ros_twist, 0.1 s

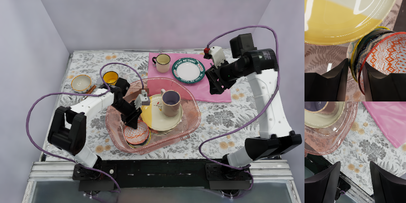R 271 -218 302, 36 38 -85, 70 -71 -3, 50. L 206 119 82, -18 -61 -77, -87 -27 41, 23. Camera -186 20 958, 51 2 -86, 0 -100 -2

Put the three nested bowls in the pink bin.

right_twist: {linear: {x: 0.000, y: 0.000, z: 0.000}, angular: {x: 0.00, y: 0.00, z: 0.00}}
right_gripper: {position: 0.050}
left_twist: {linear: {x: 0.000, y: 0.000, z: 0.000}, angular: {x: 0.00, y: 0.00, z: 0.00}}
left_gripper: {position: 0.000}
